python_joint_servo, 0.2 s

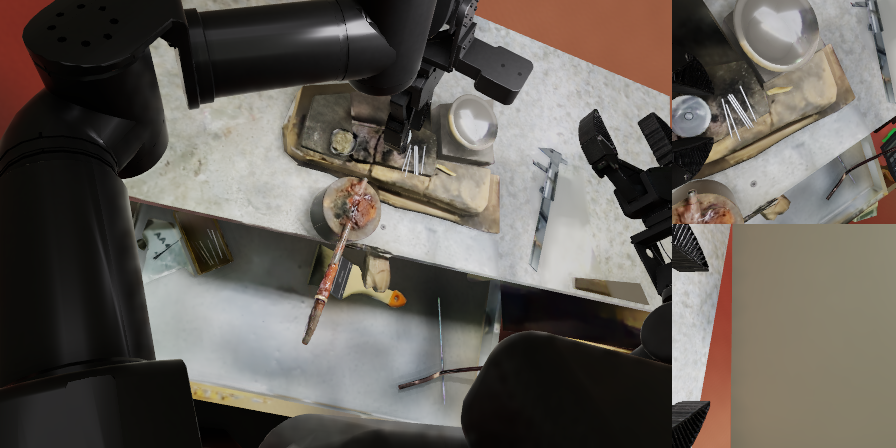R joints 3 -17 -32 -146 -22 68 29, 482 -329 236, 93 26 -27, 26 -96 -2, 105. L joints -69 18 -73 -91 4 40 -78, 429 -87 90, -21 -42 -88, -89 45 1, 39. Camera 112 236 722, 23 -34 -91, 13 -92 37
right.servo_j([0.053, -0.296, -0.566, -2.544, -0.386, 1.186, 0.507])
right.gripper.move(0.105)
left.servo_j([-1.213, 0.316, -1.268, -1.580, 0.075, 0.696, -1.359])
left.gripper.move(0.039)

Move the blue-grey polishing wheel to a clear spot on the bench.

left.servo_j([-1.214, 0.319, -1.262, -1.586, 0.078, 0.697, -1.359])
left.gripper.move(0.027)
